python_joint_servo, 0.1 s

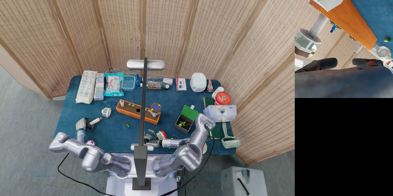R joints 56 -87 -18 -101 -101 53 -148, 267 -30 122, 94 31 -11, -31 73 -60, 28, tips -11 100 117, -23 130 134, -28 82 85, -45 82 78, -63 85 73. L joints -23 -83 6 -81 42 69 -13, 360 411 11, 41 -59 -70, 82 57 1, 40, tips -4 89 125, 14 128 148, 16 84 79, 34 89 74, 51 88 66. Camera -188 -7 1331, 52 -1 -85, 2 -100 3
right.servo_j([0.977, -1.514, -0.318, -1.765, -1.767, 0.933, -2.582])
right.gripper.move(0.028)
right.move_thumb(-0.011, 0.100, 0.117)
right.move_index(-0.023, 0.130, 0.134)
right.move_middle(-0.028, 0.082, 0.085)
right.move_ring(-0.045, 0.082, 0.078)
right.move_little(-0.063, 0.085, 0.073)
left.servo_j([-0.405, -1.442, 0.110, -1.410, 0.740, 1.209, -0.233])
left.gripper.move(0.040)
left.move_thumb(-0.004, 0.089, 0.125)
left.move_index(0.014, 0.128, 0.148)
left.move_middle(0.016, 0.084, 0.079)
left.move_ring(0.034, 0.089, 0.074)
left.move_little(0.051, 0.088, 0.066)

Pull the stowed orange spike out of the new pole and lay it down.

right.gripper.move(0.032)
left.servo_j([-0.406, -1.449, 0.109, -1.401, 0.738, 1.207, -0.234])
left.gripper.move(0.046)
